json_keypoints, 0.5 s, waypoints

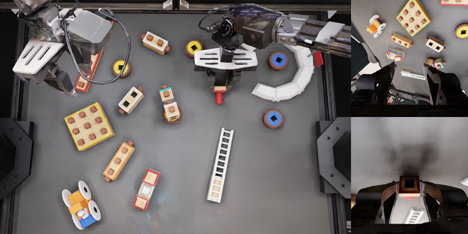R 186 -121 23, -34 0 -94, 0 -100 0, 31. L 141 179 233, -46 -21 -86, 87 -29 -39, 50. Camera 3 0 712, 14 0 -99, 0 -100 0
{"right": {"points": [226.4, -120.9, 135.6, 186.0, -95.9, 22.5, 186.0, -146.5, 22.6]}, "left": {"points": [195.6, 204.4, 337.0, 171.2, 168.4, 219.9, 110.4, 188.9, 247.0]}}

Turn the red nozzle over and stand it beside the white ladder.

{"right": {"points": [160.7, -83.6, 189.7, 141.0, -103.9, 72.6, 142.3, -123.3, 77.5]}, "left": {"points": [194.5, 204.4, 336.6, 170.8, 168.0, 219.2, 108.8, 188.9, 246.8]}}
